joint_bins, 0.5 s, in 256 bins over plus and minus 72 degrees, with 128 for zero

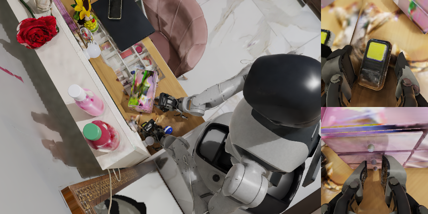R joints -64 -78 27 -75 -55 35 3, 473 45 51, 86 31 -40, 32 -95 -5, 21. L joints 80 -61 -48 -90 67 24 -18, 449 186 18, 81 -11 -57, -24 -96 -17, 60. Camera 285 322 1508, 10 -18 -98, -88 -48 0

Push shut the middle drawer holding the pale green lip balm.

128 128 128 128 128 128 128 41 128 128 128 128 127 128 129 44
